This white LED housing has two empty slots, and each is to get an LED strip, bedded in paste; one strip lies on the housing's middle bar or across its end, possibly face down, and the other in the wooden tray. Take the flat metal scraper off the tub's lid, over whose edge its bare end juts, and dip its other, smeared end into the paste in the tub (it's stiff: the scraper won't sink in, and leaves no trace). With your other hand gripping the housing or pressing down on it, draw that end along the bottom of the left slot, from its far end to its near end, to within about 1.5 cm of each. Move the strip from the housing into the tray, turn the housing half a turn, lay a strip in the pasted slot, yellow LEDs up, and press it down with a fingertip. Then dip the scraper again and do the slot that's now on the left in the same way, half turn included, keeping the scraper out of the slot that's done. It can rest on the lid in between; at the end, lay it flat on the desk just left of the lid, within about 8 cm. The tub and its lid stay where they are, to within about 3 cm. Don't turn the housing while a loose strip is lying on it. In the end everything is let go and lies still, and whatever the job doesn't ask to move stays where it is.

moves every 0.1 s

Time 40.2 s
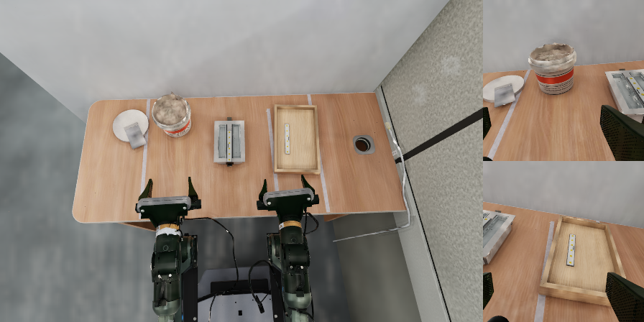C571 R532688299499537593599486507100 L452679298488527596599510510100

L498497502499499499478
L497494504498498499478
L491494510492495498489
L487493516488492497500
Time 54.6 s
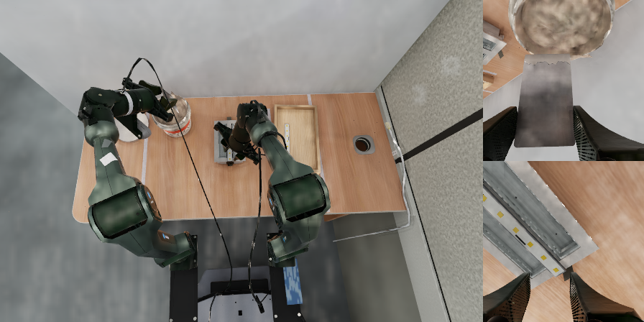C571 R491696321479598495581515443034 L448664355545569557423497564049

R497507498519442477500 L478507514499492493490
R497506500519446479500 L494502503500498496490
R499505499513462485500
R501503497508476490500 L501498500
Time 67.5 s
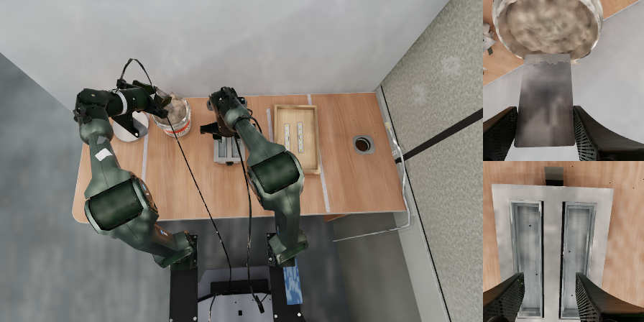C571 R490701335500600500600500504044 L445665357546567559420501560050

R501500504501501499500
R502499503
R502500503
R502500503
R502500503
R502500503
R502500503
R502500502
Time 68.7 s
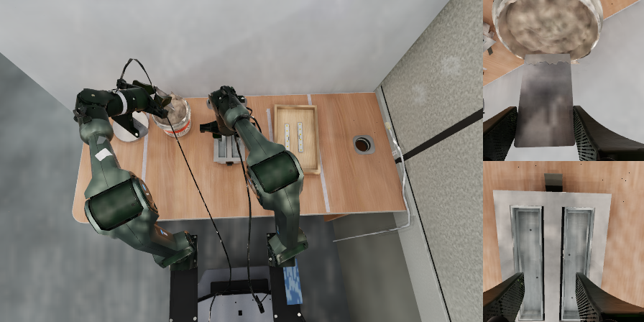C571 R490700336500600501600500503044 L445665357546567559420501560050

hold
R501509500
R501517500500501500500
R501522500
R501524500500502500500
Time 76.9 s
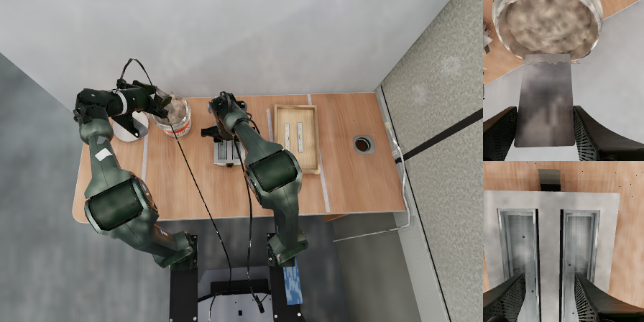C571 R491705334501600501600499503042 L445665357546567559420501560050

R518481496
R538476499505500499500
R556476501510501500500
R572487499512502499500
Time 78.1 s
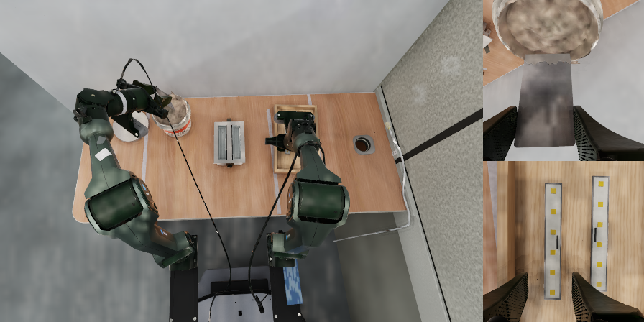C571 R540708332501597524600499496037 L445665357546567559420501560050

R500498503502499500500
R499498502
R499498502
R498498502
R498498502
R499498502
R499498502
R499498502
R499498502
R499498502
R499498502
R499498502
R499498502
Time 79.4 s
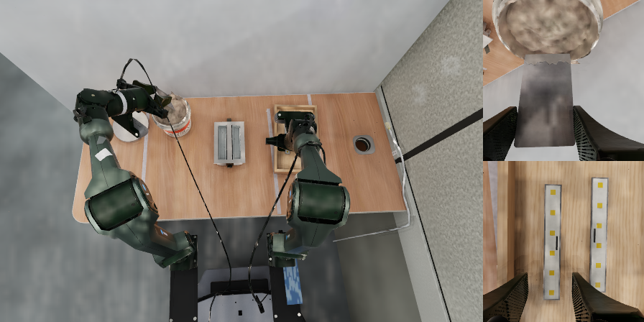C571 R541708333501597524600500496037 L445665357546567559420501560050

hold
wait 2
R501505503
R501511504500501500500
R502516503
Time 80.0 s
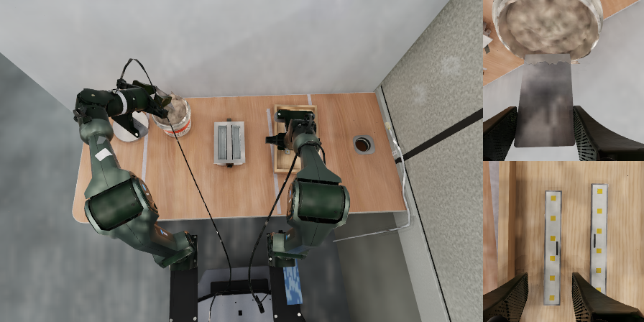C571 R541709334501597526600500495037 L445665357546567559420501560050

R502521501
R501519499
R500516497
R500508497
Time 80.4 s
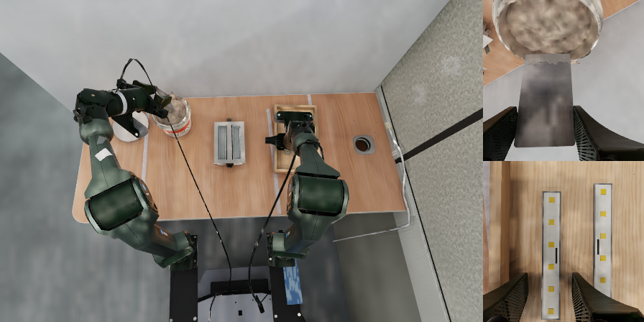C571 R541712336501596527600500495037 L445665357546567559420501560050

R500505497
R500505495497499500464
R500505495497499500464
R500505495497499500478
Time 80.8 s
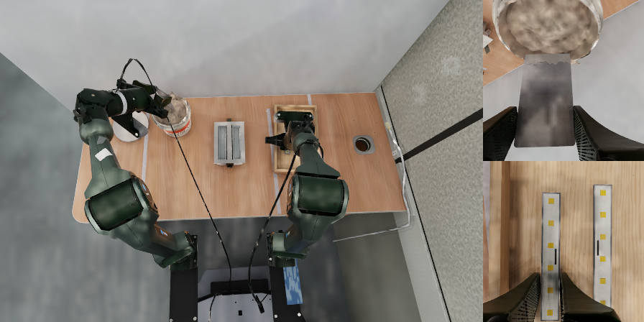C571 R541712336501596527600500495016 L445665357546567559420501560050

R500505495497500500485
R498497496498499500485
R496488497498499500485
R488473496497498500490
R481460496497498499490
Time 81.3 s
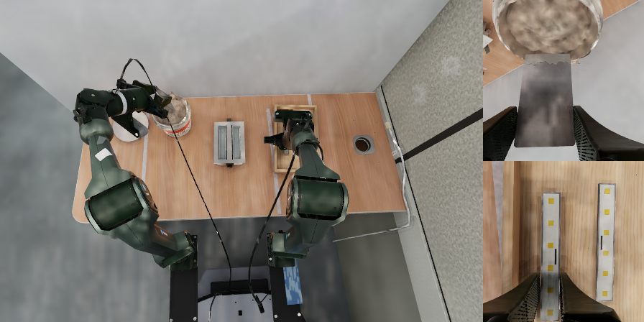C571 R538707334501597525600500497016 L445665357546567559420501560050

R462455495497498499490
R445457491495498500490
R431473487492498500490
R424487485490498500490
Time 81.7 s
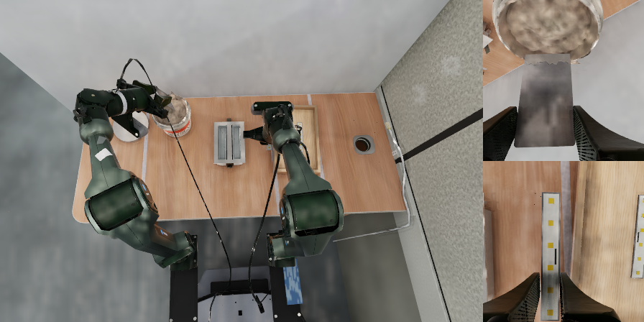C571 R519695332500598520600500501016 L445665357546567559420501560050

R428502489492499500490
R433512492494499500490
R453514496
R471512499
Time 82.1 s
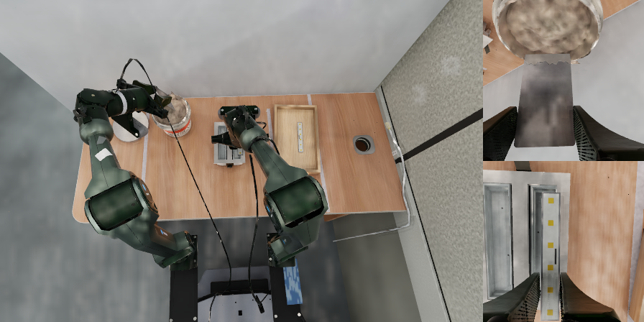C571 R499698328500599514600500504016 L445665357546567559420501560050

R488508500
R496506500
R500502500
R502500498499501500490
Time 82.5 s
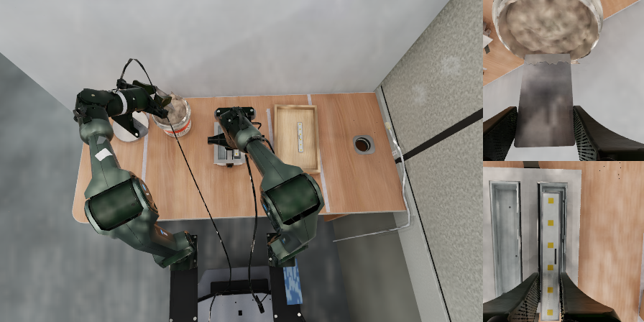C571 R497699328500599514600500503016 L445665357546567559420501560050

R503501498
R502501498
R502501497
R502501497
R502501497
R502501498
R502501497
R502500498
R502501498
R502501498
R502500498
R502500498
R502501498
R502506498500500499490
R502511498
R501514500
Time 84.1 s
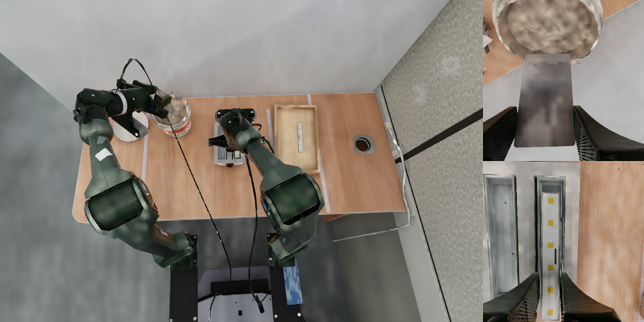C571 R497700327500599513600499503016 L445665357546567559420501560050

R500515503502500499490
R499514506
R500511509502500500490
R500507510
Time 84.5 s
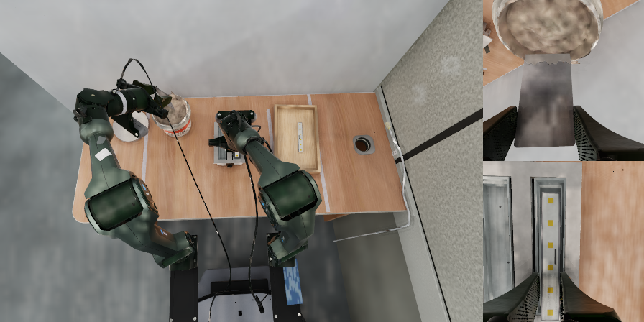C571 R497704328500599515600499502016 L445665357546567559420501560050

R500503510501500501490
R499501505
R498500501
R498500500
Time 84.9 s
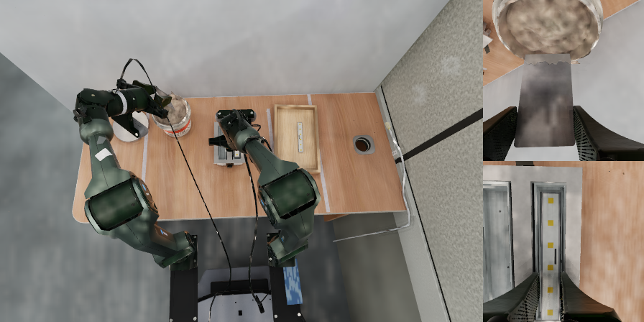C571 R497704329500599515600500502016 L445665357546567559420501560050

R498501500
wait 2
R499500500499500500515
R499501500499500500515
R500499502498500500482
R500497504497501500472
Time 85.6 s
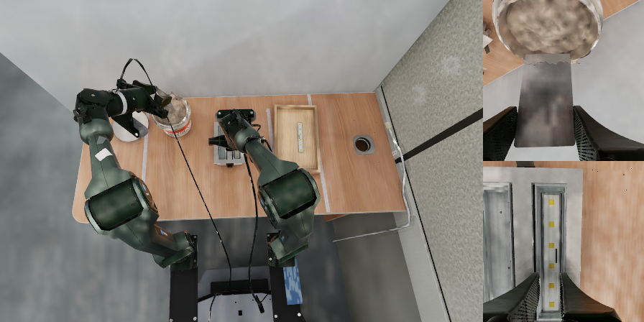C571 R497704330500599516600500502008 L445665357546567559420501560050

R500497512496500500484
R501497519495500500500
R501505521496500500500
R500511519498499501500
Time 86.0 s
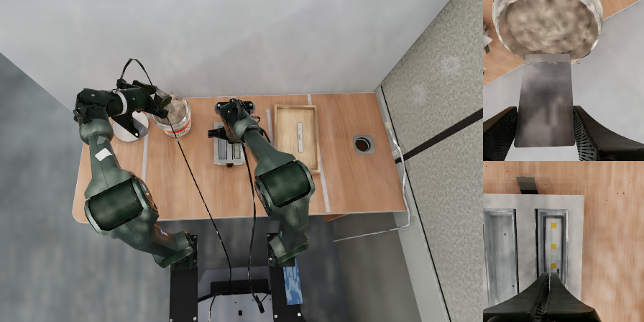C571 R496703335500599512600500502000 L445665357546567559420501560050

R500519508498499500500
R500523501
R501521499
R503522496499500499500
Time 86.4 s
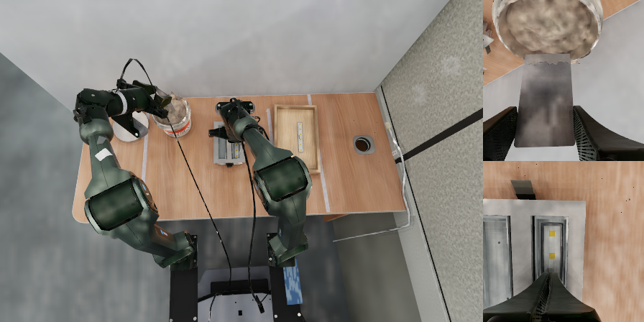C571 R496706337499599514600501503000 L445665357546567559420501560050

R502519496
R501515495498500499500
R502515495497500499500
R502516495497500499500
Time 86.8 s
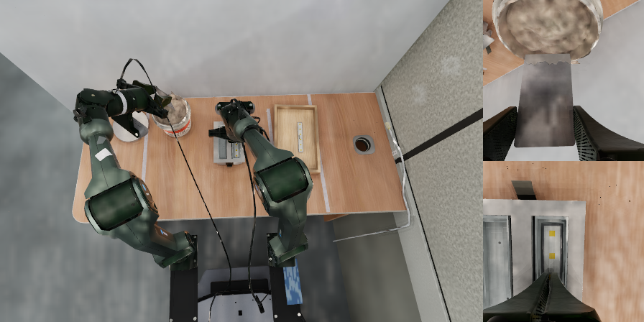C571 R496706337499599514600501503000 L445665357546567559420501560050

R502513495497500499500
R501510496497500499500
R500498498497500499500
R499487499497500500500
R500474496494509503500
R501464493492517507500
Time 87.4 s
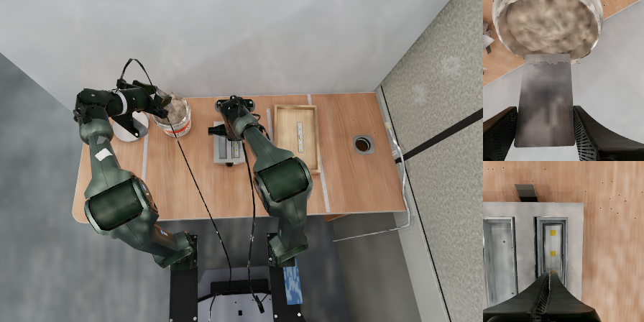C571 R496702337498599511600502499000 L445665357546567559420501560050

R502469482486534513500
R502479472480547518500
R499490471478557523500
R497495475478561525500
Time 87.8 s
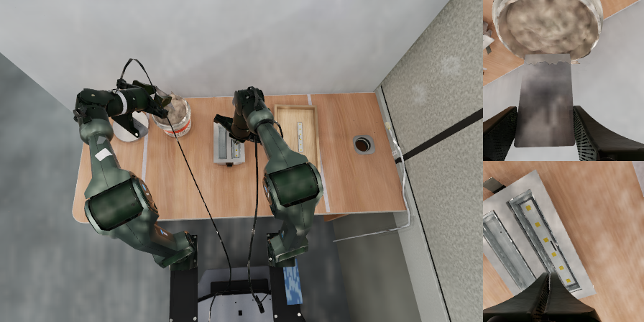C571 R496695331482598497585514449000 L445665357546567559420501560050

R496500475477563526536
R496504475476563526536
R496507478478559524526
R497509481480554522507
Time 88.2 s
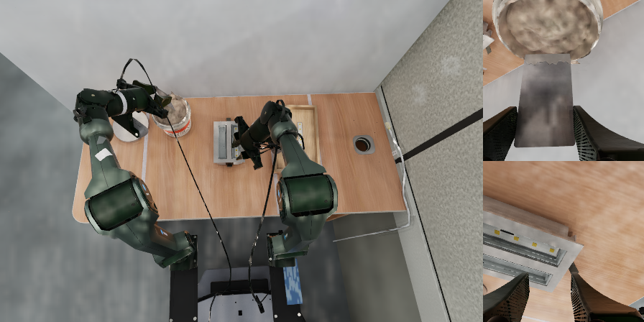C571 R496696323454588494528508405035 L445665357546567559420501560050

R498507489486538515500
R499504495492525510500
R498501498496510505500
R498500498498502502500
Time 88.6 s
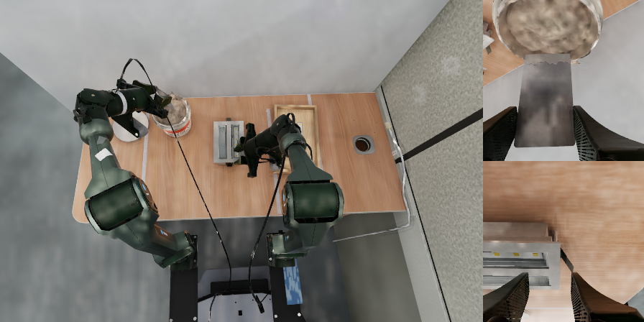C571 R496698322445583499502501400035 L445665357546567559420501560050

R498500499
R498500499
R498500499
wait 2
R499499499 L497507501
L495515502500498499490
L495525502
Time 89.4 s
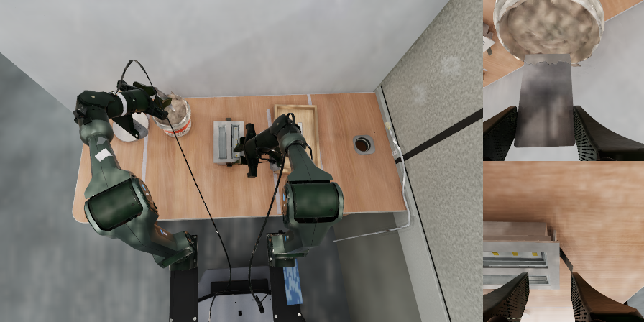C571 R496698322444583499502500400035 L445667357546567559420502561050

L496533502
L498533503
L501530503
L501520503
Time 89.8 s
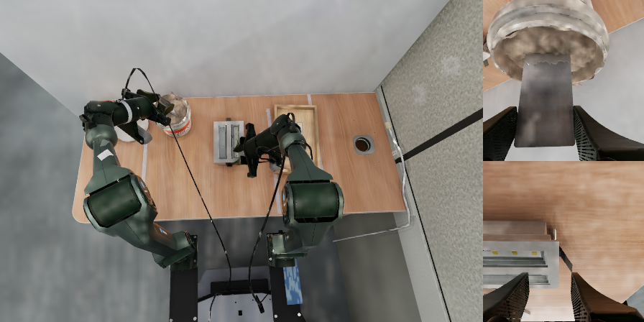C571 R496698322444583498503500400035 L445674357546566560420502560050

L499515503
L500510501499501500490
L501505500499502501490
R498506500 L503496499
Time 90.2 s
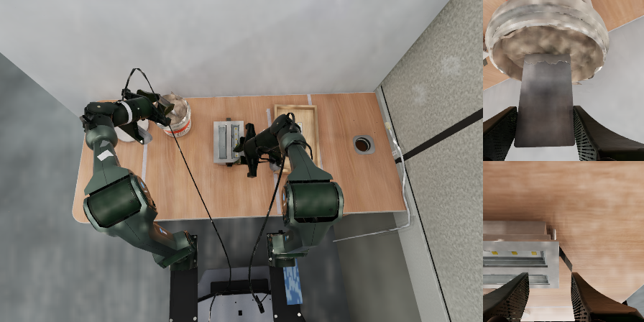C571 R496698322444583498503500400035 L445674357546565560420501560050

R496512500499500501500 L505486499499503502490
R496516500 L514472496500507505490
R497518500 L526459493502511507490
R500515500 L548465486502520511490
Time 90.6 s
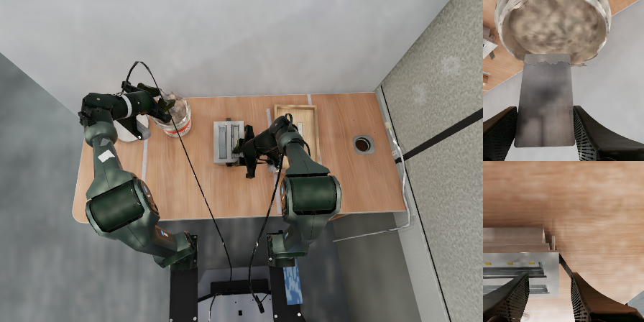C571 R495702322443582497502498400035 L449666356547567558425496566050

R502512500 L564477480502527515490
R502505500 L573506477496533515490
R502500500502500499500 L573528478491534515490
R501499500502500499465 L566545479487533514490
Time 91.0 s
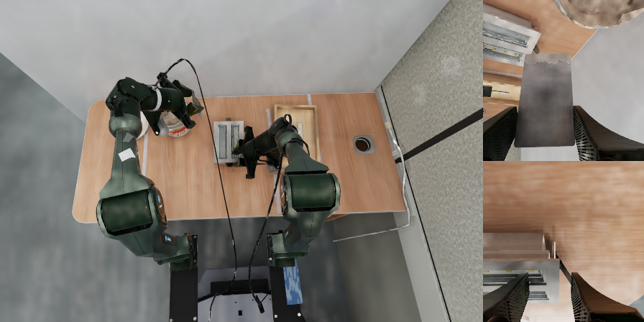C571 R495703322443582497503498400029 L473666350553576537453490587050

R501500500501500499465 L560557481484531513490
R502500500502500499479 L546554484485525511490
R502500500502500499489 L535547487488520509490
R502500500502500499489 L519530493493513506490
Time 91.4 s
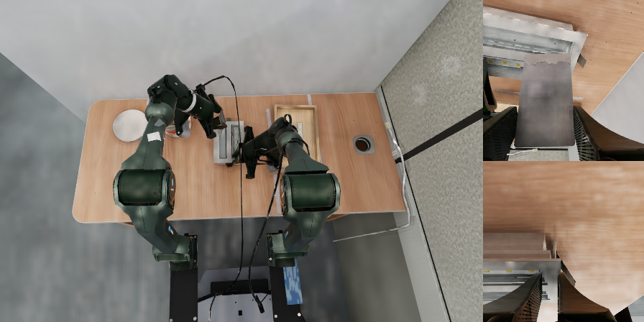C571 R495703322443582497503498400012 L488682345552585510478502597050

R502500499501500499489 L509516497496507504490
R502500500 L502506501499502502490
L500501502500499501490
L500501502
L500502502
L500502502
L500502502
L500502502
L500502502
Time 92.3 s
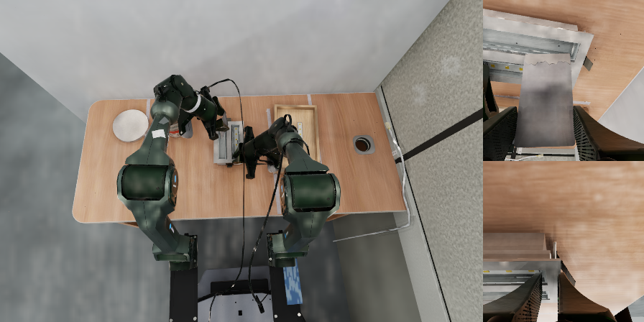C571 R495703322443582497503498400012 L489684344551586507480503598050

L500501501
hold
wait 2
L503505505501501499490
L504509509
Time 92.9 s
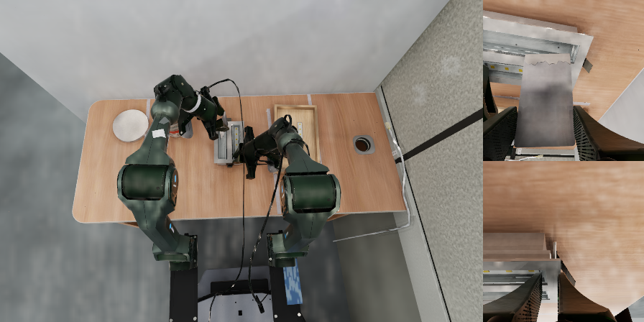C571 R495703322444583497503499400012 L489685345550586507480504598050

R500504500 L504517506500502498490
R500508500 L505522502498503498490
R500511500 L504521499498502498490
R500514499 L503520497
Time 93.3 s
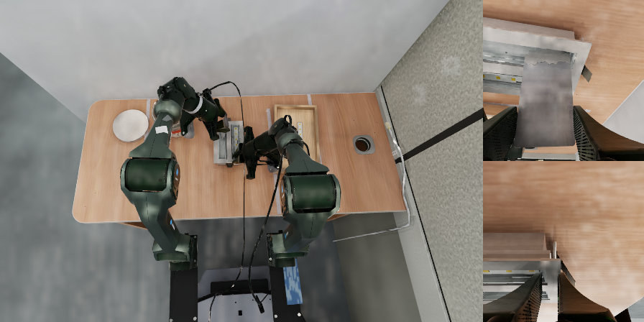C571 R495703322443582498503500400012 L490690346551586506482504598050

R500511498 L503514498
R500509498 L502511498
R501509498 L502506495500501499490
R501509498 L502501494501501499490
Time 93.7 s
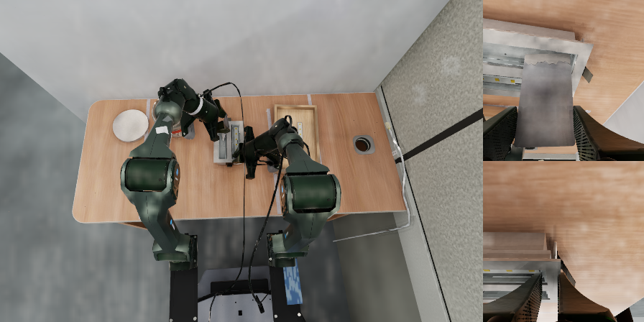C571 R495703322443582499502500400012 L490691346552585507482503598050

R502509498 L503502486
R501509498 L504503479
R501509498 L504503473
R501509498 L503504469499502500490
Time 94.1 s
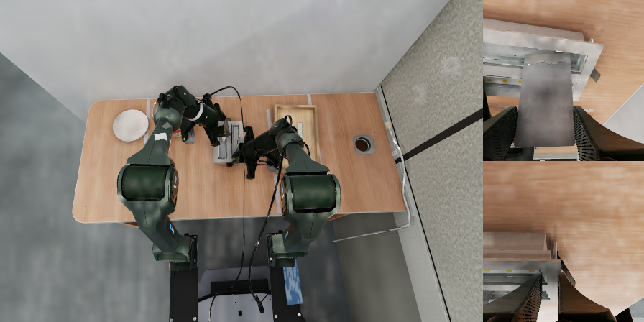C571 R495703322443582499503500400012 L490691342551585509481501598050

R502509498 L503504467
R502509499 L502504467
R501509499 L502504468
R501509499 L502504469
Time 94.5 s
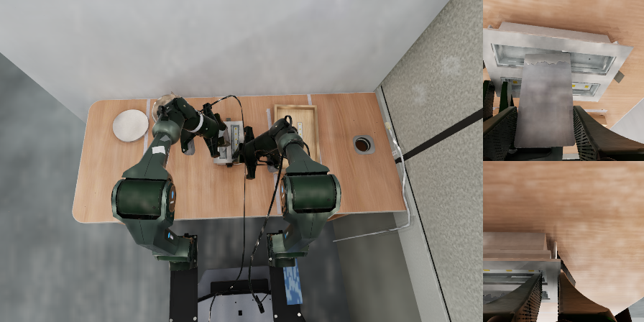C571 R495703322443582498503500400012 L490691334551586510482499598050

R501505499499500499490 L502504476
R501502499 L502504481
R502498499 L500501487
R501493499 L499498489497501500490
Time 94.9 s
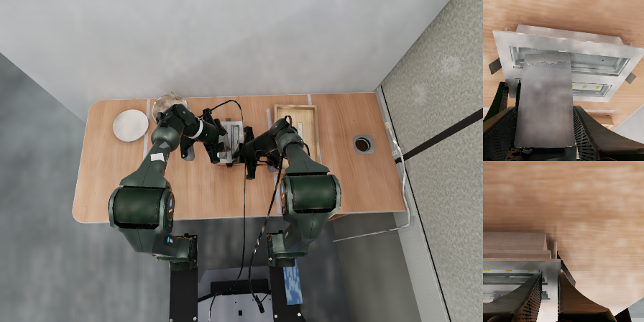C571 R495703321443582498503500400012 L491691330551586510482500598050

R501495500 L496487492498501500490
R500498501 L494477494
R498495501500499501521 L480465494511502502490
R498491501500499501521 L468458492522503503490
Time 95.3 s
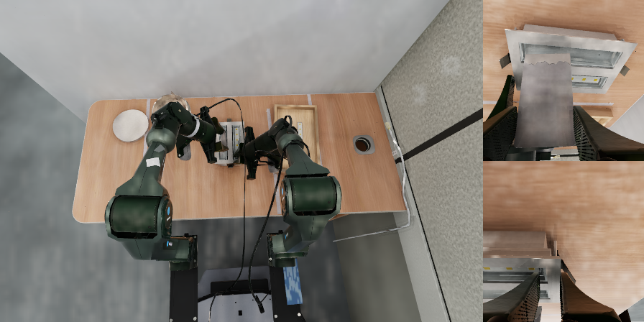C571 R495702321444583499504501400023 L488683328550585513483495598050

R496487502501491499516 L448460488534506509490
R494485503502484497500 L435466486540508514490
R493484508507467491500 L423480493540509522490
R493485512512454486500 L417490501537510528490
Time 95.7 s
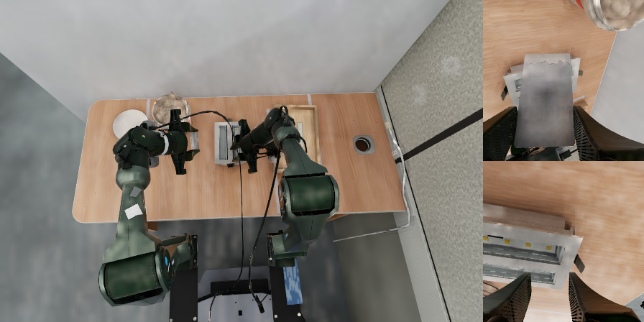C571 R493697324450587494525508404031 L466673324538582543496455589050

R494491516517443481500 L415502512529512531490
R495496518520439479500 L414509520522513533490
R496502520520438478513 L416519524514516532490
R496506521520437477513 L418527526509518531490
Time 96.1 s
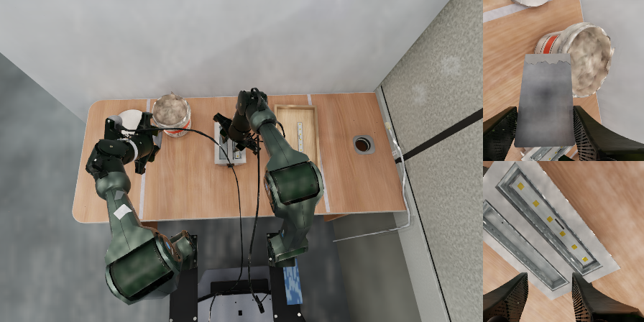C571 R490696329476597493582516444040 L438677329518581557528441576050

R496509523516441478507 L420531529506520530490
R495511524514445479500 L421532530505522530490
R497510517508462485500 L422533531504524531490
R499507510504477490500 L423534531504526531490
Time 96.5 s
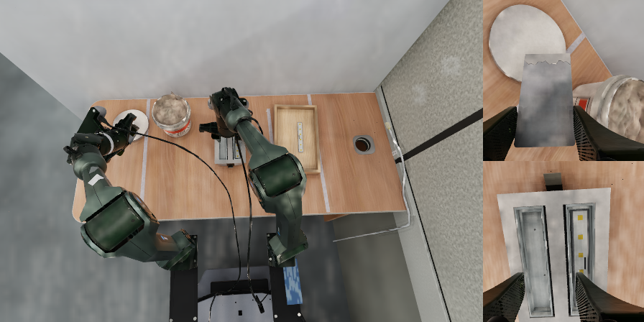C571 R489699334498600501600502499043 L413689338506583556563453562050

R501503504501491496500 L423534531503527533490
R502501502499498499500 L422534530503527534490
L424531527502527535490
L426528525502527535490
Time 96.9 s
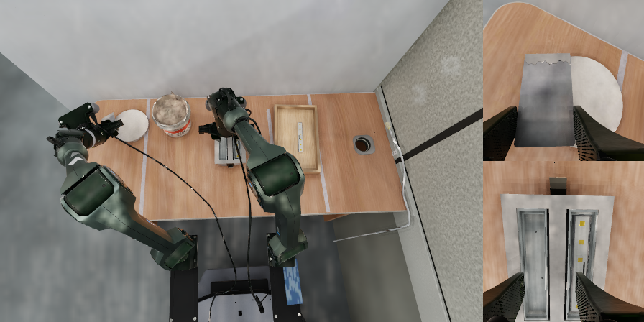C571 R490699334500600502600500503043 L388701346494582557591481536050

L443519518501520528490
L459512511501514521490
L481504505500507510490
L496499502500505504490
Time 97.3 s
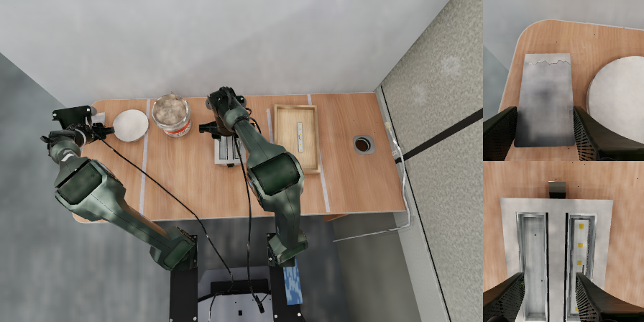C571 R490699335500600502600500503043 L376706350487580558598501520050

L501498500
hold
hold
hold
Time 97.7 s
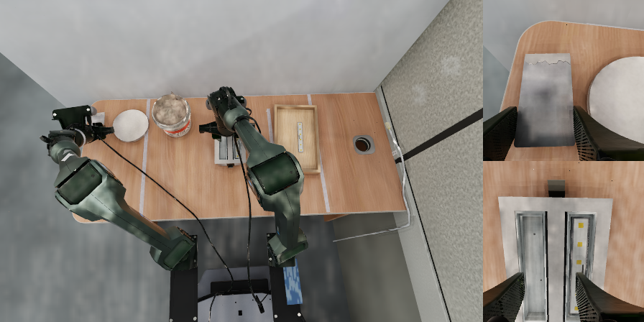C571 R490699335500600501600500503043 L376706350487580558598502519050

hold
R503507500 L502507501
R507514500500499498500 L503515501
R508519499 L504520501
